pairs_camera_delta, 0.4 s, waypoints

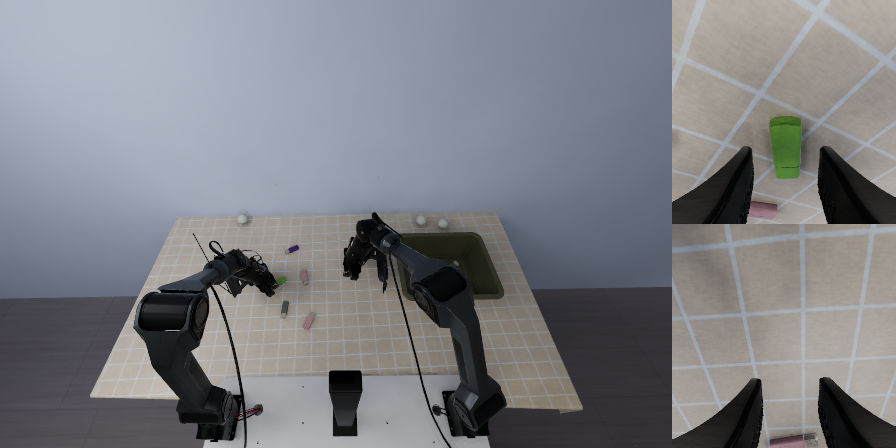R 37 147 916, -27 60 75, -1 78 -63, 34. L -211 190 917, 28 41 87, -56 -66 50, 34. Camera 866, -1 -62 -78

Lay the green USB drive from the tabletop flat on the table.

R: grip=+1 | L: position x=+1 y=+8 z=+13 rotation rx=-0.2 ry=+0.0 rz=+0.0 grip=-1
